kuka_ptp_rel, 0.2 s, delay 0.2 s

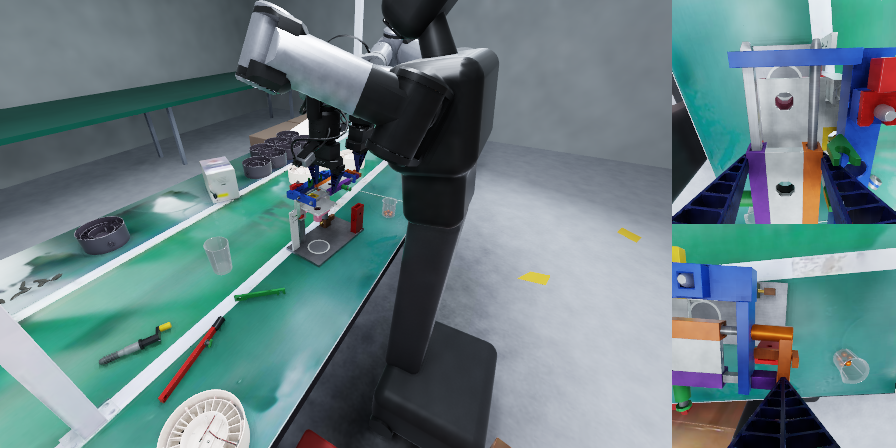R joints -101 -56 79 -136 -89 78 18, 239 -81 233, 14 3 -99, -6 -100 -4, 0. L joints -114 51 -97 -120 -79 -68 97, 278 69 220, 1 9 -100, 99 -14 0, 64. Camera -163 769 644, 41 -72 -56, -87 -50 0

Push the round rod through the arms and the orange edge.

R: PTP_REL {A1 -0.23, A2 -0.26, A3 -0.29, A4 -0.01, A5 -0.32, A6 0.12, A7 -0.20}
L: GRIP(22.6)
